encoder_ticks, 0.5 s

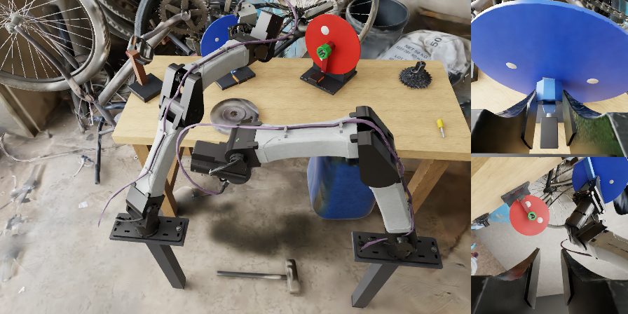R joints 87 115 101 -67 65 -66, 191 46 700, 91 1 -42, 22 84 50, 28. L joints -34 134 128 -30 -67 -30, 550 143 683, 77 59 -24, 59 -80 -8, 32. Camera -410 -17 1332, 61 12 -78, 12 -99 -6
3033,3355,3192,1284,2789,1298,28,1667,3574,3500,1704,1285,1711,32

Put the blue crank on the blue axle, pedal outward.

3033,3355,3192,1284,2789,1298,28,1689,3564,3475,1765,1310,1721,0
